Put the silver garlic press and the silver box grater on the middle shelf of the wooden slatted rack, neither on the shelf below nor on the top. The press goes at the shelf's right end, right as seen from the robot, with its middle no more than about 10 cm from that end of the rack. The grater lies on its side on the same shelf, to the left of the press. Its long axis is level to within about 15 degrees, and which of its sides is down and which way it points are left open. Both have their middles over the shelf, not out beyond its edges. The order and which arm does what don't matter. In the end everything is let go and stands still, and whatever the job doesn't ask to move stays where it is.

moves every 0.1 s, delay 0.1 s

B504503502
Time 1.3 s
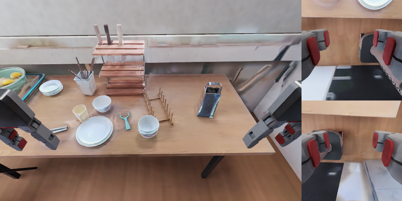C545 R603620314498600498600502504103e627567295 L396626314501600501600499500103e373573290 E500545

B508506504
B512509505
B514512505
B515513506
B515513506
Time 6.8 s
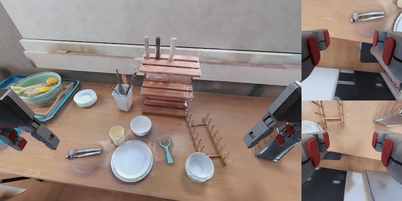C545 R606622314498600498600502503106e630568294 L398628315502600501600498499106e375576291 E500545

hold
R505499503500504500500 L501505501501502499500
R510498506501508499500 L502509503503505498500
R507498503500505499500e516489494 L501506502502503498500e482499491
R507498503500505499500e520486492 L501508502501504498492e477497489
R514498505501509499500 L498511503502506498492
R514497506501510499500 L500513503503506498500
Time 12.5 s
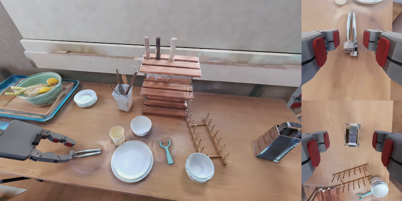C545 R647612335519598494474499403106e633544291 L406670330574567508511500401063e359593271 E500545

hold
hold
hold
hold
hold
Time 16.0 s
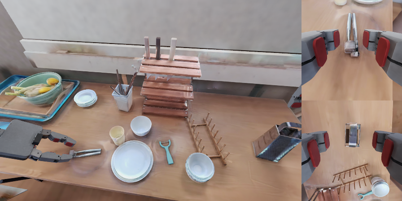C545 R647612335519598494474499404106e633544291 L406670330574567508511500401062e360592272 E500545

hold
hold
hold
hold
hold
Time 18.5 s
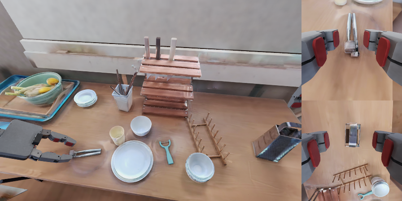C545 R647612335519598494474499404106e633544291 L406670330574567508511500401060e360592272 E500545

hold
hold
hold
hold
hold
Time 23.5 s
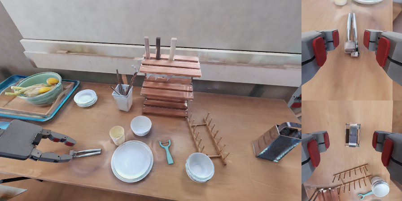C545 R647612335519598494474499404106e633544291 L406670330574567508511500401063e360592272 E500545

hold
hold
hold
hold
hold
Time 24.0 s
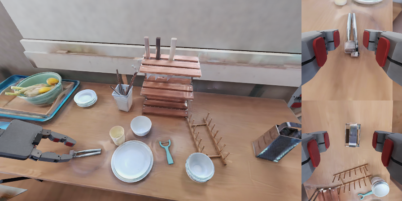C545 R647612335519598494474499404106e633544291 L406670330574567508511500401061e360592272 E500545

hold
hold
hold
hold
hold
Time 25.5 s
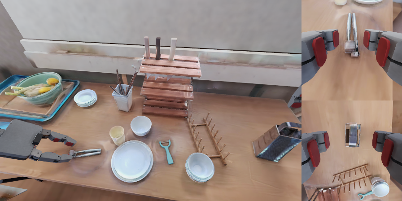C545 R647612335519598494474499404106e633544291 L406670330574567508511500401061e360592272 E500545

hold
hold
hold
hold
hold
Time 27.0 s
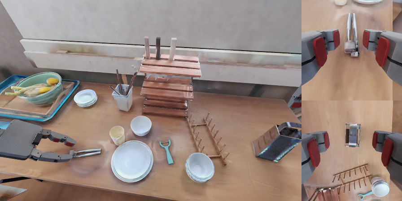C545 R647612335519598494474499404106e633544291 L406670330574567508511500401063e360592272 E500545

hold
hold
hold
hold
hold
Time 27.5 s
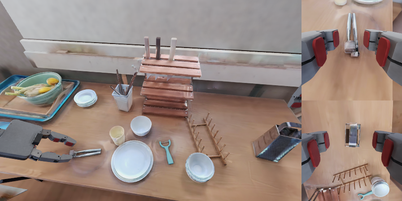C545 R647612335519598494474499404106e633544291 L406670330574567508511500401060e360592272 E500545

hold
hold
hold
hold
hold
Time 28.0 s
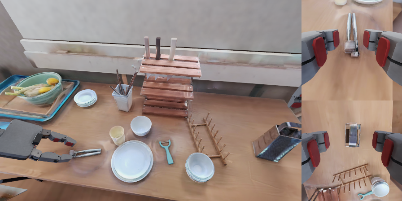C545 R647612335519598494474499404106e633544291 L406670330574567508511500401063e360592272 E500545

hold
hold
hold
hold
hold
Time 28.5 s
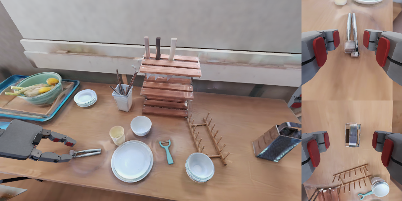C545 R647612335519598494474499404106e633544291 L406670330574567508511500401060e360592272 E500545

hold
hold
hold
hold
hold
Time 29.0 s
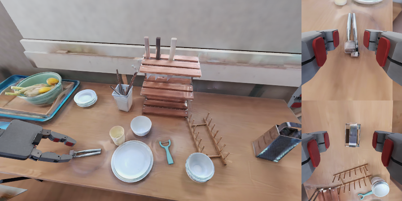C545 R647612335519598494474499404106e633544291 L406670330574567508511500401063e360592272 E500545

hold
hold
hold
hold
hold
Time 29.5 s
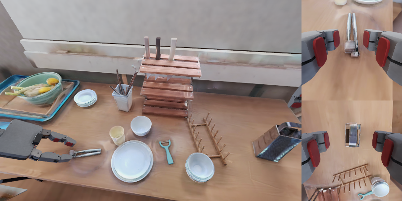C545 R647612335519598494474499404106e633544291 L406670330574567508511500401060e360592272 E500545

hold
hold
hold
hold
hold
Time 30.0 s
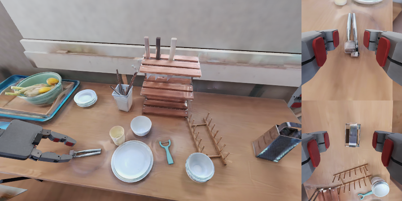C545 R647612335519598494474499404106e633544291 L406670330574567508511500401063e360592272 E500545

hold
hold
hold
hold
hold
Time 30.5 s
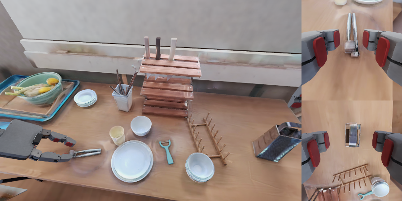C545 R647612335519598494474499404106e633544291 L406670330574567508511500401063e360592272 E500545

hold
hold
hold
hold
hold
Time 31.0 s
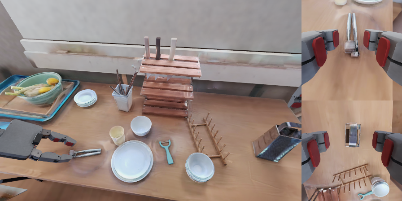C545 R647612335519598494474499404106e633544291 L406670330574567508511500401061e360592272 E500545

hold
hold
hold
hold
hold
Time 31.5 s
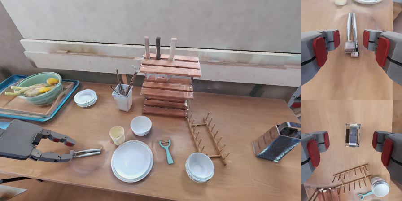C545 R647612335519598494474499404106e633544291 L406670330574567508511500401063e360592272 E500545

hold
hold
hold
hold
hold
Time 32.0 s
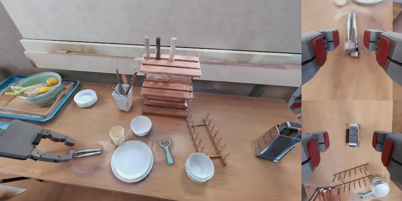C545 R647612335519598494474499404106e633544291 L406670330574567508511500401060e360592272 E500545

hold
hold
hold
hold
hold
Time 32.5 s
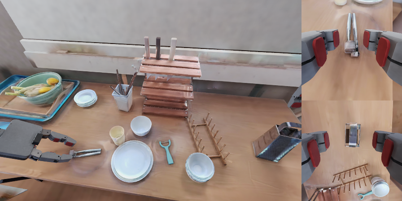C545 R647612335519598494474499404106e633544291 L406670330574567508511500401063e360592272 E500545

hold
hold
hold
hold
hold
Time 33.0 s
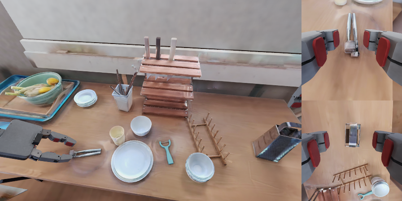C545 R647612335519598494474499404106e633544291 L406670330574567508511500401060e360592272 E500545

hold
hold
hold
hold
hold
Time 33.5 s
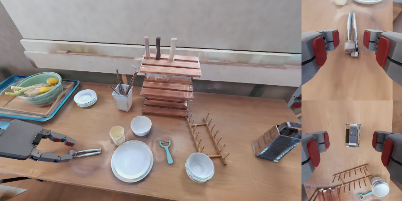C545 R647612335519598494474499404106e633544291 L406670330574567508511500401063e360592272 E500545

hold
hold
hold
hold
hold
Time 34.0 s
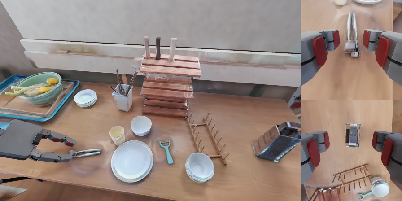C545 R647612335519598494474499404106e633544291 L406670330574567508511500401060e360592272 E500545

hold
hold
hold
hold
hold
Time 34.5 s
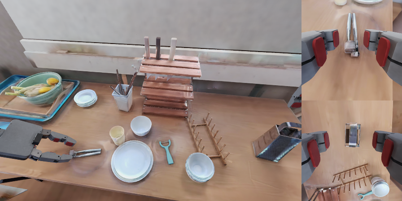C545 R647612335519598494474499404106e633544291 L406670330574567508511500401063e360592272 E500545

hold
hold
hold
hold
hold
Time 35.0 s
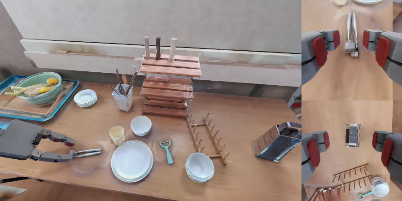C545 R647612335519598494474499404106e633544291 L406670330574567508511500401062e360592272 E500545

hold
hold
hold
hold
hold
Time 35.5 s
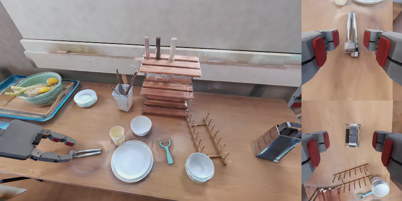C545 R647612335519598494474499404106e633544291 L406670330574567508511500401062e360592272 E500545

hold
hold
hold
hold
hold
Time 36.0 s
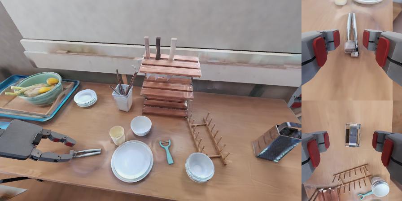C545 R647612335519598494474499404106e633544291 L406670330574567508511500401063e360592272 E500545

hold
hold
hold
hold
hold
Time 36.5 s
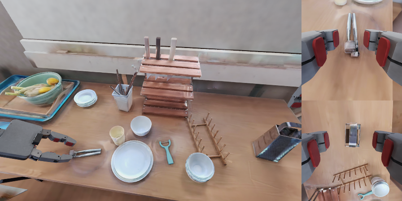C545 R647612335519598494474499404106e633544291 L406670330574567508511500401061e360592272 E500545

hold
hold
hold
hold
hold
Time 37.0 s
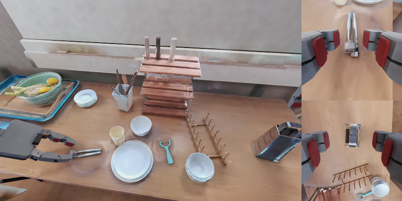C545 R647612335519598494474499404106e633544291 L406670330574567508511500401063e360592272 E500545

hold
hold
hold
hold
hold
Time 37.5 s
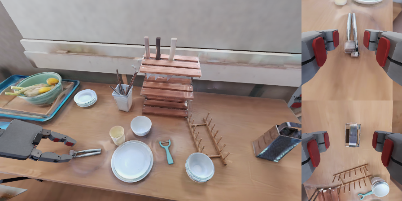C545 R647612335519598494474499404106e633544291 L406670330574567508511500401060e360592272 E500545

hold
hold
hold
L499501500
L500502500
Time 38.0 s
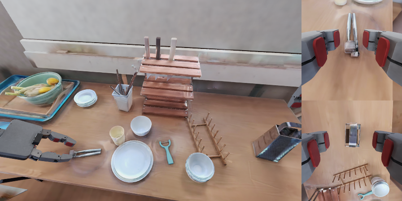C545 R647612335519598494474499404106e633544291 L406670330574567508511500401063e360592272 E500545

L500502500
L500503500
L500503500
hold
L500502500
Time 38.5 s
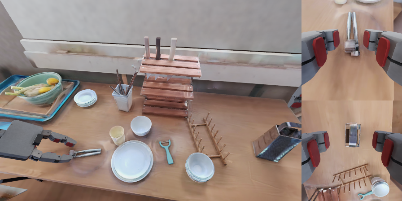C545 R647612335519598494474499404106e633544291 L406671330574567508511500401059e360591272 E500545

L500503500
L500502500
L499502500
L500503500
hold
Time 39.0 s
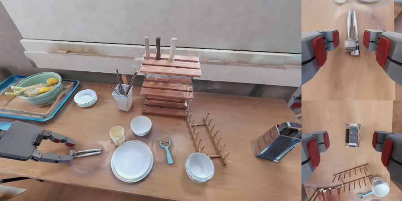C545 R647612335519598494474499404106e633544291 L406673330574567508511500401063e360591273 E500545

L500501500
L499502500
L500503500
L500503500
L500502500
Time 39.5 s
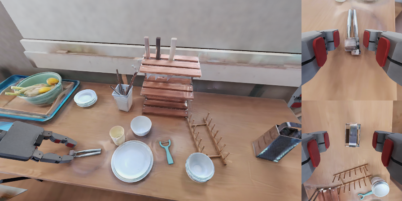C545 R647612335519598494474499404106e633544291 L405674330574567508511500401060e360591273 E500545

hold
L500502500
L500503500
L500503500
L500502500
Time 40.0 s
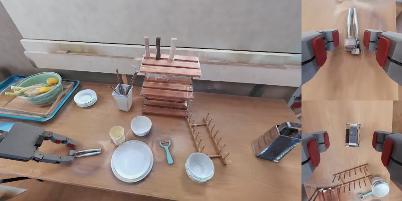C545 R647612335519598494474499404106e633544291 L405675330574567508511500401063e361590274 E500545

L500502500
L500503500
L500503500
L500502500
L499502500
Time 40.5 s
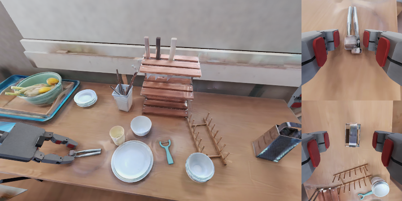C545 R647612335519598494474499404106e633544291 L406676330574567508511500401060e361589275 E500545

L500503500
L500503500
L500502500
L500502500
L500503500
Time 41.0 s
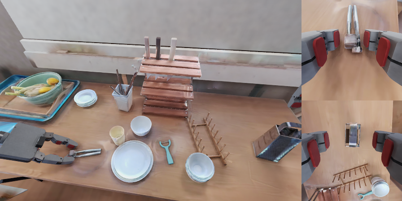C545 R647612335519598494474499404106e633544291 L405677331574567509511501401061e362587277 E500545

L500503500
L500500500
L500500500
L500500500
L500499499
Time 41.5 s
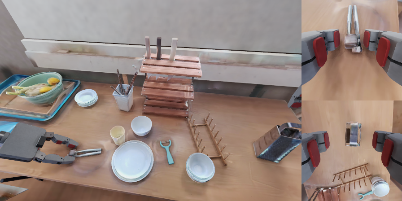C545 R647612335519598494474499404106e633544291 L406677331574567509511501401061e362587278 E500545

L500499499
hold
hold
Le499507495
Le499505496
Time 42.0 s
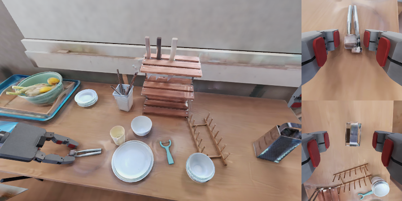C545 R647612335518598494473499404106e633544291 L406677331574567508511500401062e362588277 E500545

L499501499501500500487
L500498500501500500487
L500499500500500500495
hold
hold
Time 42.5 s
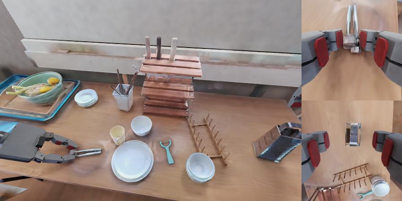C545 R650605335518598494473499404106e635537291 L408670331574567509511500401043e363583275 E500545

hold
hold
hold
hold
hold
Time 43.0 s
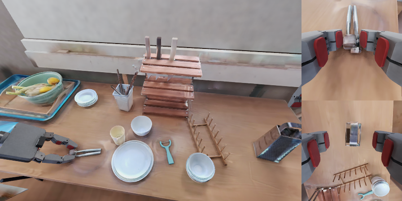C545 R650605335519598494473499404106e635537291 L408670331574567509511501401043e363583275 E500545

hold
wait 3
L500500500500500500494
L500500500500500500494
L500501500
L500501500500500500494
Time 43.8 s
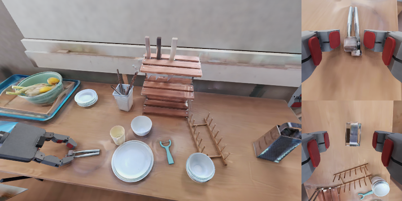C545 R650605335519598494473499404106e635537291 L408670331574567508511501401032e363583275 E500545

L500501500500500500493
hold
L500502500500500500508
hold
hold
